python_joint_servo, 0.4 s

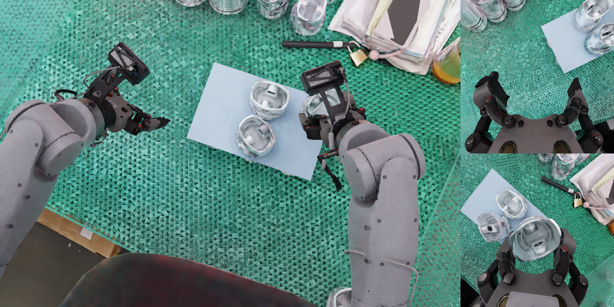R joints -63 -82 71 -92 -72 -19 70, 505 -74 157, 47 40 -79, 64 -76 0, 79. L joints 94 -67 -91 -113 64 -17 -55, 416 253 155, 62 -28 -73, -42 -91 0, 120. Camera 203 3 1075, 18 6 -98, 34 -94 0
right.servo_j([-1.108, -1.430, 1.243, -1.598, -1.255, -0.331, 1.216])
right.gripper.move(0.079)
left.servo_j([1.647, -1.174, -1.589, -1.969, 1.114, -0.304, -0.961])
left.gripper.move(0.120)

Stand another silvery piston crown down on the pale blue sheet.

right.servo_j([-1.109, -1.431, 1.243, -1.600, -1.255, -0.330, 1.215])
right.gripper.move(0.040)
left.servo_j([1.650, -1.176, -1.589, -1.967, 1.119, -0.304, -0.961])
left.gripper.move(0.121)
